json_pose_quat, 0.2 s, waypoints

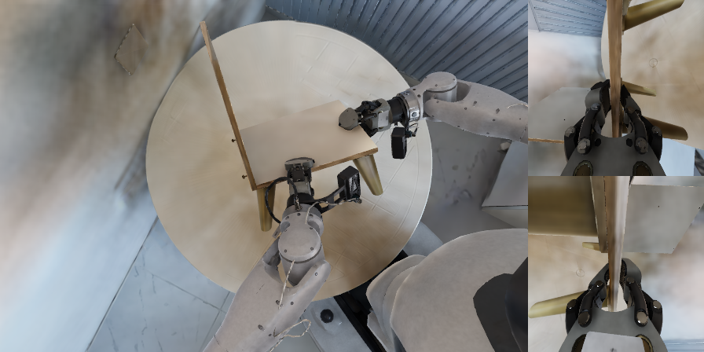R 401 -92 218, 31 95 1, 67 -23 71, 15. L 387 55 286, 56 -48 -67, -66 22 -72, 13. Camera 351 180 1194, 7 -5 -100, -60 -80 0
{"right": {"position": [0.401, -0.092, 0.218], "rotation": [0.164, -0.367, -0.600, -0.691], "gripper": 0.015}, "left": {"position": [0.387, 0.055, 0.286], "rotation": [0.119, -0.489, 0.772, -0.389], "gripper": 0.013}}

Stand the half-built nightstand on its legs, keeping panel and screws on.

{"right": {"position": [0.411, -0.085, 0.220], "rotation": [0.121, -0.327, -0.621, -0.702], "gripper": 0.000}, "left": {"position": [0.384, 0.065, 0.277], "rotation": [0.154, -0.472, 0.755, -0.427], "gripper": 0.000}}
